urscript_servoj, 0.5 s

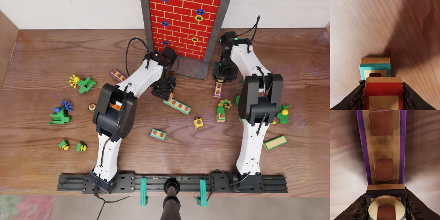R joints 3 134 108 -64 -1 16, 449 -227 25, -1 1 -100, -24 -97 0, 31. L joints -29 127 100 -61 13 -89, 365 16 42, -8 -20 -98, 87 -49 3, 31. Camera 0 21 873, 34 1 -94, 0 -100 -1
servoj([0.0594, 2.3349, 1.8909, -1.1211, -0.0213, 0.2838]) # right
rq_move(169) # right
servoj([-0.5059, 2.2157, 1.7406, -1.0732, 0.2349, -1.5570]) # left
rq_move(171) # left

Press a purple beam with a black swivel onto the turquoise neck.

rq_move(197) # right
servoj([-0.4989, 2.2403, 1.7929, -1.1669, 0.2433, -1.5402]) # left
rq_move(200) # left
